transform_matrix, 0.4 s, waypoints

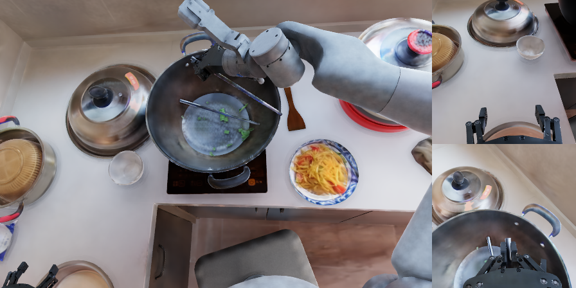R 575 -71 297, 65 46 -60, 61 -79 5, 6. L 259 425 208, 76 -31 -57, -37 -93 1, 70. Camera 146 -56 874, 36 1 -93, -31 -94 -13
right matrix: 0.452 0.612 0.649 0.575 0.403 -0.789 0.464 -0.071 0.796 0.052 -0.603 0.297; gripper: 0.006
left matrix: 0.535 -0.370 0.760 0.259 -0.204 -0.929 -0.308 0.425 0.820 0.010 -0.572 0.208; gripper: 0.070

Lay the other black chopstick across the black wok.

right matrix: 0.472 0.731 0.493 0.573 0.547 -0.681 0.486 0.006 0.691 0.041 -0.722 0.180; gripper: 0.000
